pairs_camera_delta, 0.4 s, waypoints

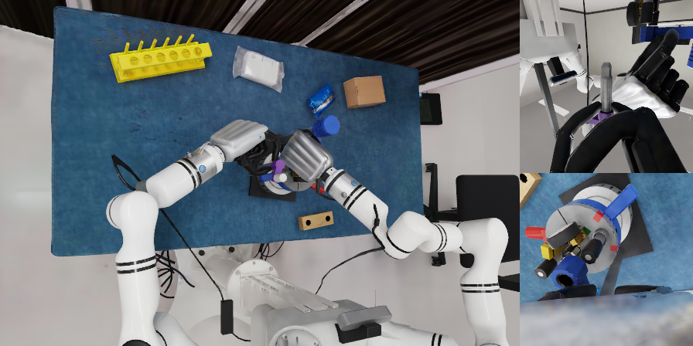R 93 -49 872, -8 -4 100, -84 -53 -9, 18, tips -10 99 115, -28 114 144, -26 72 85, -38 80 64, -56 81 57. L 26 -17 758, 77 56 31, 50 -83 26, 12, tips 20 98 105, 47 116 134, 41 79 83, 54 82 67, 68 86 54. Camera 967, 42 -6 -91

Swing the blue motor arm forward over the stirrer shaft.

R: position x=-1 y=+3 z=+2 rotation rx=-0.5 ry=-0.1 rz=-0.4 grip=+6 thumb thumb_x=+0 thumb_y=+0 thumb_z=-1 index index_x=+0 index_y=-1 index_z=+0 ring ring_x=+0 ring_y=+0 ring_z=+0 | L: position x=+1 y=+0 z=+0 rotation rx=-0.1 ry=+0.3 rz=+0.0 grip=-12 thumb thumb_x=+0 thumb_y=+0 thumb_z=+1
